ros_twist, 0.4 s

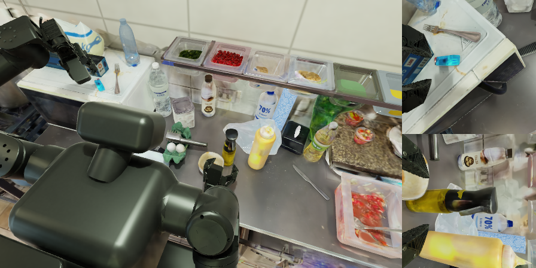R 380 -186 116, 95 -6 -30, -7 -100 0, 78. L 430 419 388, 37 25 -89, -74 66 -13, 39. Camera -148 -243 959, 59 19 -78, 30 -95 0

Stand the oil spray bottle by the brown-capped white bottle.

right_twist: {linear: {x: 0.047, y: -0.006, z: -0.009}, angular: {x: -0.01, y: 0.00, z: 0.01}}
right_gripper: {position: 0.078}
left_twist: {linear: {x: 0.000, y: 0.000, z: 0.000}, angular: {x: 0.00, y: 0.00, z: 0.00}}
left_gripper: {position: 0.040}
